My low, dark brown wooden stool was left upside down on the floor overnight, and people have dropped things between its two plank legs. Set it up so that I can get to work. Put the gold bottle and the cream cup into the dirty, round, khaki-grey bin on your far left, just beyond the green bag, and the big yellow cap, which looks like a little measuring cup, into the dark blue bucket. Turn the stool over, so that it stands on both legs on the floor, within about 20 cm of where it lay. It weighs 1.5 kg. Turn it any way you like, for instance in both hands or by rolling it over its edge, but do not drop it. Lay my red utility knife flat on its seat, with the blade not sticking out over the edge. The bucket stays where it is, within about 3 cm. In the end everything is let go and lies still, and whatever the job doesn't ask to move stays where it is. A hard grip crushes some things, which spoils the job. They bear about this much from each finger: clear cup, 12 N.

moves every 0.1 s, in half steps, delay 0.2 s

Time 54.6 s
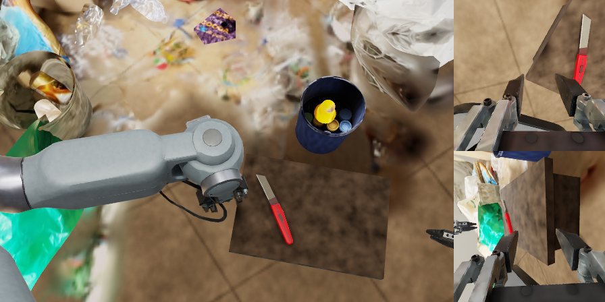C570 R603748290422551536550586489050e647631222 L497734304506600495595496531040e404648290

done
